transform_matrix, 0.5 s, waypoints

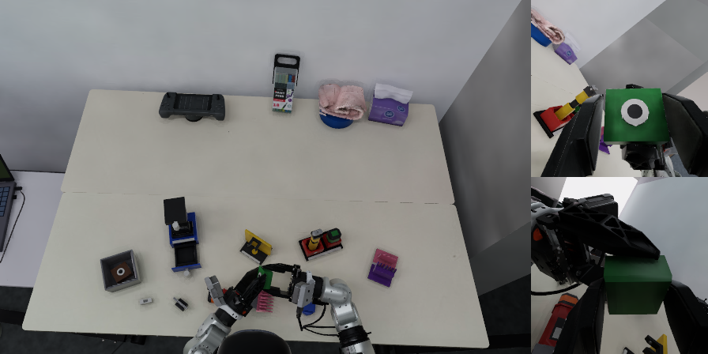R 258 -7 172, 12 99 10, 85 -15 50, 40. L 260 6 180, 75 -60 27, -53 -29 80, 45. Camera 26 -6 1099, 47 1 -88, 4 -100 1
right matrix: -0.509 0.853 0.115 0.258 -0.025 -0.149 0.989 -0.007 0.860 0.500 0.097 0.172; gripper: 0.040
left matrix: 0.402 -0.527 0.749 0.260 0.742 -0.292 -0.604 0.006 0.537 0.798 0.274 0.180; gripper: 0.045

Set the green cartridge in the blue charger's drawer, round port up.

right matrix: -0.509 0.853 0.118 0.258 -0.026 -0.152 0.988 -0.008 0.860 0.500 0.099 0.172; gripper: 0.000
left matrix: 0.405 -0.526 0.748 0.260 0.740 -0.293 -0.606 0.005 0.538 0.798 0.271 0.179; gripper: 0.000
